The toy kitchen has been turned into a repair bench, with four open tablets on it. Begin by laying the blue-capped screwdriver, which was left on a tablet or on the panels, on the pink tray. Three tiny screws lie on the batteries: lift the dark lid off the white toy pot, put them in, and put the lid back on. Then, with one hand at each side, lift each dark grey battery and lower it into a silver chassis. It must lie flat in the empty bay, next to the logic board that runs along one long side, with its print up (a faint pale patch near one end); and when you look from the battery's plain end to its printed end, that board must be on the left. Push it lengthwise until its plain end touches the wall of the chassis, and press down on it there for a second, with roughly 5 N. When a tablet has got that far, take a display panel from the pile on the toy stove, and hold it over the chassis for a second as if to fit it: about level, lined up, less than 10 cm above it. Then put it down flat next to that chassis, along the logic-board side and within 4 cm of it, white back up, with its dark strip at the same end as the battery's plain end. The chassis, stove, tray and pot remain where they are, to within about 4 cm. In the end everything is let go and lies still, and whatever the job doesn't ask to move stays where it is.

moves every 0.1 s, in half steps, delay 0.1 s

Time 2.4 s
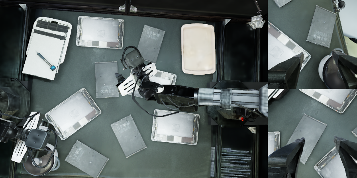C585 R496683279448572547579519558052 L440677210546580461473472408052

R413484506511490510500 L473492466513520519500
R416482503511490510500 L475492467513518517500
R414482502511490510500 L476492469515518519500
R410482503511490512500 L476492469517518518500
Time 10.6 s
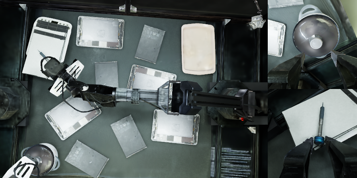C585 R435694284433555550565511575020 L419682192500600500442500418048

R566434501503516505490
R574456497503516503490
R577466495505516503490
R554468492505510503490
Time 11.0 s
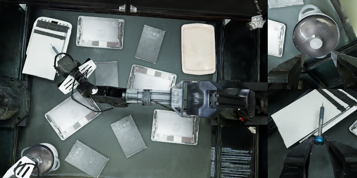C585 R450690286440554559575511566020 L419682192500600500442500418048

R554470494505510503490
R565472496503514503490
R576472499503518503490
R553472497503512503490
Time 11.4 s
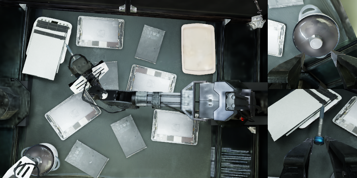C585 R460690287445554564580511559020 L419682192500600500442500418048

R555474498503512503490
R567480497503516503490
R578480498505520503490
R555480496505514503490
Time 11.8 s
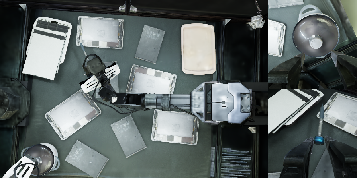C585 R472690288452553570586511550020 L419682192500600500442500418048

R555482496502512501490
R566484499502516501490
R579484502502520501490
R557484498502514501490
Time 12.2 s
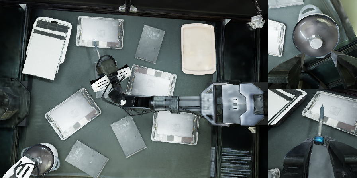C585 R485690289461553575591511540020 L419682192500600500442500418048

R557488498502514501490
R568490499502516501490
R581490500502520501490
R560490499502514501490
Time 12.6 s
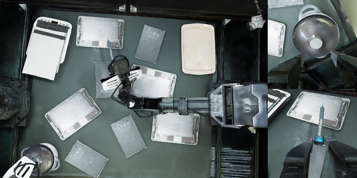C585 R495690290468553578594512531020 L419682192500600500442500418048

R559492497502514501490
R570494498502518501490
R582496499502522500490
R560494499502516500490
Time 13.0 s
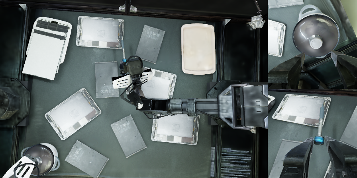C585 R507691290476553582597512521020 L419682192500600500442500418048

R562496500502514500490
R572500500502516500490
R583500501502520500490
R562500500503516497490
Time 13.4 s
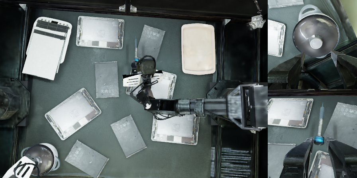C585 R520691291486553584599513509020 L419682192500600500442500418048

R562500499501516498490
R574502499501518498490
R585502501501520498490
R562500500503514497490
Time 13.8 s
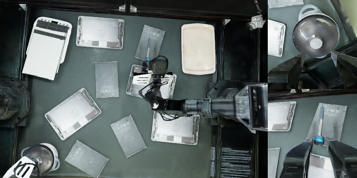C585 R530692292494553585599512499020 L419682192500600500442500418048

R564502500501514498490
R575502501501518498490
R588502504501522498490
R566502506503516497490
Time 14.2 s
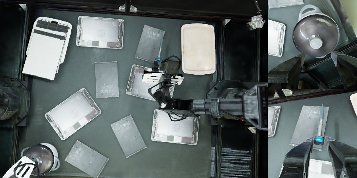C585 R542693292502553585599513489020 L419682192500600500442500418048

R569504505503516497490
R580504506503518495490
R593506507501522496490
R570504509501518496490
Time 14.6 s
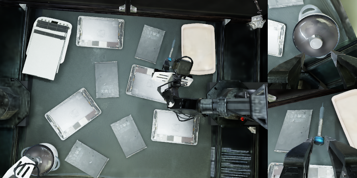C585 R554693293511553584597513479020 L419682192500600500442500418048

R570504509501518496490
R583506508503520495490
R595506507503522495490
R569504505503516495490
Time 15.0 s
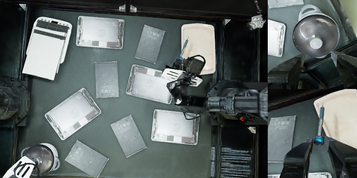C585 R565694294519553583594514470020 L419682192500600500442500418048

R570512507500516494490
R574522508500516494490
R574524508502516493490
R551532507502510493490
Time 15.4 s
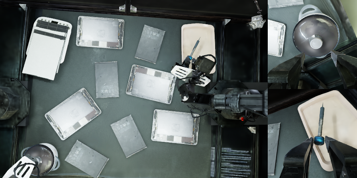C585 R576697295526553580591515460020 L419682192500600500442500418048

R530538505500504492490
R522536505500502492490
R519526503502502491490
R517522504502502491490
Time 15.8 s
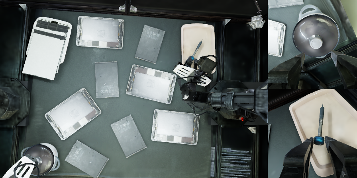C585 R577702295527553580590515459020 L419682192500600500442500418048

R517522502502502491490
R515520502500500492490
R515520502500500492490
R516518504502502491490
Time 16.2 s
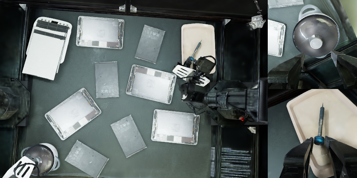C585 R577705296527554580590515459020 L419682192500600500442500418048

R516518504502502491490
R513514503502500493490
R513508503502500493490
R511506501500500494490
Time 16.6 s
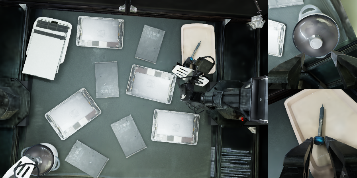C585 R577707296528553580590514459020 L419682192500600500442500418048

R513504501500502494490
R513502501502502493490
R513502501502502493490
R511500501
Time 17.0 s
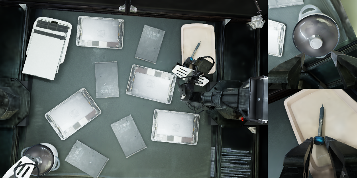C585 R578708296529552580590513459020 L419682192500600500442500418048

R506500500
R506500500
R504500501
hold
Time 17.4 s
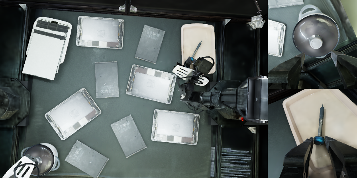C585 R578708296530552580590512459020 L419682192500600500442500418048

hold
R502500500500500500516 L500522500
R502500500500500500516 L502544501500502502500
R497478486498498500513 L502552501
R491454473498496499500 L500550502
R488460476 L501532504
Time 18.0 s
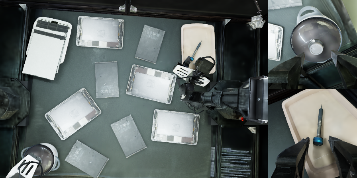C585 R578704294530552580591511459034 L419690192499600500441500419048

R487470481494482500500 L501516504
R485472483489470499500 L501506504
R484472486487460497500 L501504504
R482476486485456498500 L501502504
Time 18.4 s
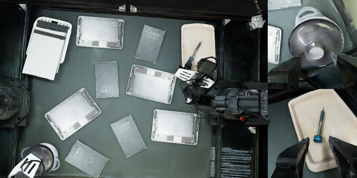C585 R577699292520556581595507471034 L419691192499600500441500419048

R485482489484456496500
R483484490484456496500
R483486492485458498500
R486488495485458498500
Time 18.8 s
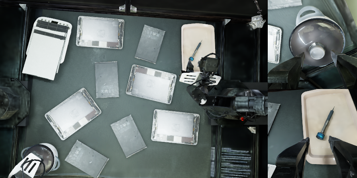C585 R576696290500564577600501499034 L419691192499600500441500419048

R486488495485458498500
R486488495485458498500
R486488495485460498500
R486488495485460498500
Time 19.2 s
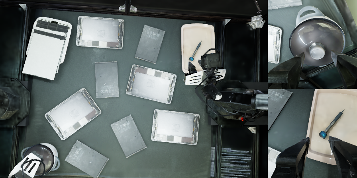C585 R575695290486570570598498522034 L419691192499600500441500419048

R486488495485460498500
R486488493485460498500
R484488494484462500496
R484486494484462500500
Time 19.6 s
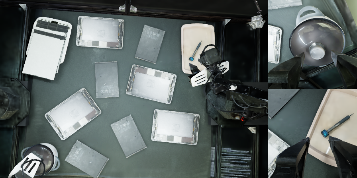C585 R575694289474578557588495547033 L419691192499600500441500419048

R481482497485468504500
R475478500486472508500
R472476503492486510500
R473476509497498513500
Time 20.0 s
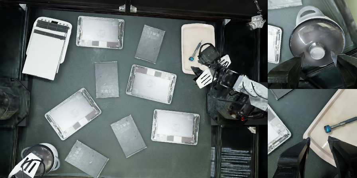C585 R576694287468584544578497563031 L419691192499600500441500419048

R473480507501498510500
R478480510502498508500
R478480512504500507500
R481480513506500507500
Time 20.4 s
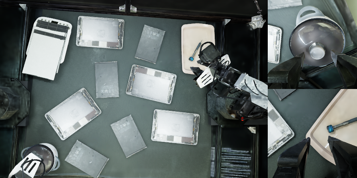C585 R574693287466584543578500563031 L419691192499600500441500419048

R486486508
R490494502
R492496500
R496498501
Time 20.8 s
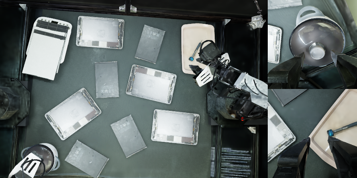C585 R572691288464582544578500563031 L419691192499600500442500419048

hold
hold
hold
L502500500500500500460
L500500500500500500460
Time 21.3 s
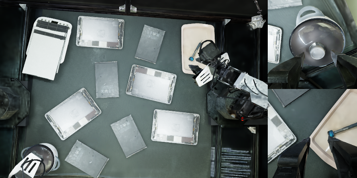C585 R572691288464582544578500563031 L419691192499600500442500419034

L500500500500500500467
L500500498500500500474
L500502500500500500474
L500500500500500500474
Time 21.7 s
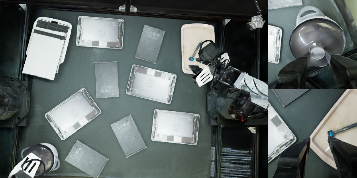C585 R572691288464582544578500563031 L419691193499600500442500419028

L501486496
L503472495
L528458505
L552450516
L572464523
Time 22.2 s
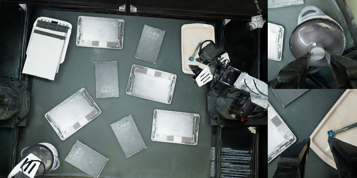C585 R572691288464582544578500563031 L422687194497600502441500419028

L581480525
L583492524
L583498524
L585500524
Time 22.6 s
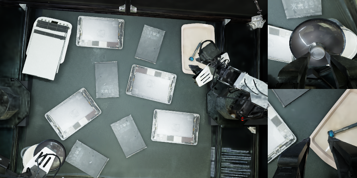C585 R572691288464582544578500563031 L435686199497600501441499419028

L587500525
L587498525
L587498525
L585498526
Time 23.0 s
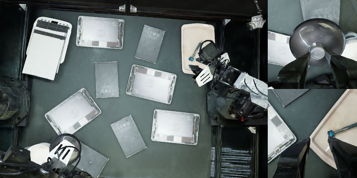C585 R572691288464582544578500563031 L449688205497600501442499419028

L585498526
L587498525
L585498526
L578512523
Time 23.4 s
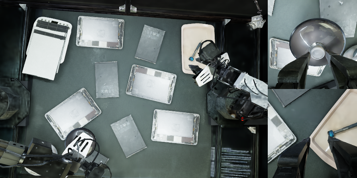C585 R572691288464582544578500563031 L463689210497600501442499419028

L574526522
L558524516
L539528508
L525530500499500494490
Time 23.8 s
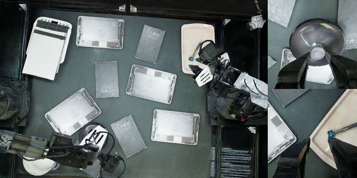C585 R572691288464582544578500563031 L472696213497600501442498418028

L515530496
L508524498
L504520499
L502516500
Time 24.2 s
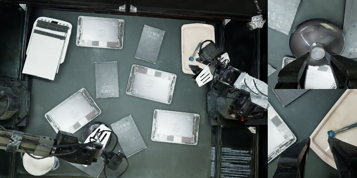C585 R572691288464582544578500563031 L474702213498600500442499418028

L502514500
L502512500
L502512500
L502512500
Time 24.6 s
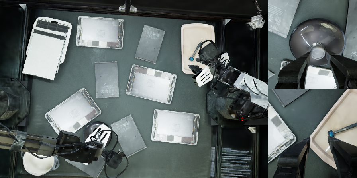C585 R572691288464582544578500563031 L474705213498600500442499418028

L502510500
L502504500
hold
hold
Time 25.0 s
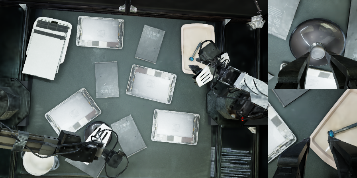C585 R572691288464582544578500563031 L474706213499600500442499419028

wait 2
L500502500500500498518
L500500500500500498518
L500500500500500500514
L500496500
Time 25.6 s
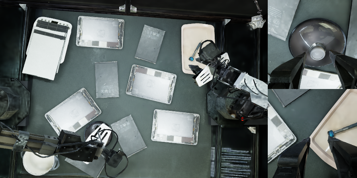C585 R572691288464582544578500563031 L474707213499600500442499419044

L500496500
L502494500
L504494499
L504472499
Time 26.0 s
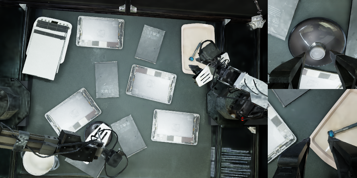C585 R572691288464582544578500563031 L474707213498600500442499419044

L504450499
L495446472499502496496
L484450444
L483464442
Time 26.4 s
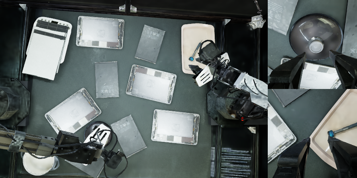C585 R572691288464582544578500563031 L472702211497600501443499418041

L478478431497504497493
L477486427497502497493
L478490429
L477494425497502497493
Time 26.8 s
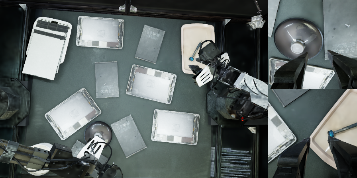C585 R572691288464582544578500563031 L467700199498600501441500419033

L481500435497502497494
L485504442
L487506450
L492504463
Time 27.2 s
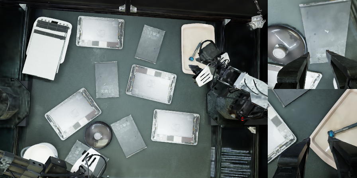C585 R572691288464582544578500563031 L464700191499600500441500419029

L503508470500500500495
L509510477500500500495
L511510481
L510510483
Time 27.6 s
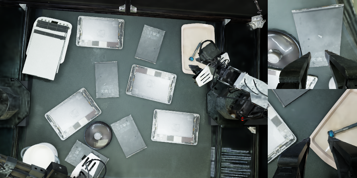C585 R572691288464582544578500563031 L465702188498600501441500419025

L510510481
L510510481
L508508482
L504504484
